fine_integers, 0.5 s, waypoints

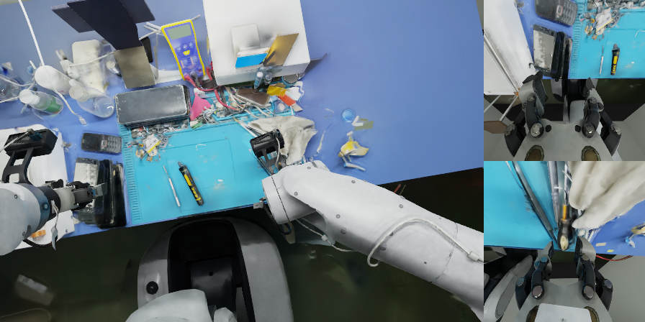R 260 -300 29, 3 -10 -99, 22 -97 10, 40. L 315 124 154, 10 0 -99, 1 -100 0, 71. Camera 298 -192 711, 4 -1 -100, -17 -99 0
26044,-29966,2859,30230,3370,238,4049,31514,12443,15438,31330,169,1604,7137

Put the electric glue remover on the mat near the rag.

25849,-30085,2231,30204,3381,113,0,31490,12441,15434,31335,177,1584,7267
